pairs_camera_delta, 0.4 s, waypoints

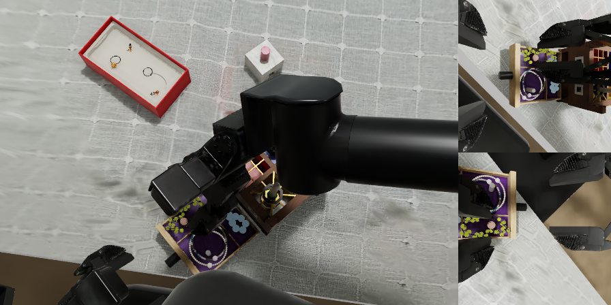R -70 102 812, -39 54 75, -64 -74 20, 27. L -127 197 786, 47 -18 87, 64 74 -20, 73. Camera 867, 0 -26 -97

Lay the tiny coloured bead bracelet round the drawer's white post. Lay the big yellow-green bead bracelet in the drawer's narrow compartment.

R: position x=+0 y=+8 z=+18 rotation rx=-0.1 ry=+0.0 rz=-0.4 grip=-7 | L: position x=+0 y=+0 z=+0
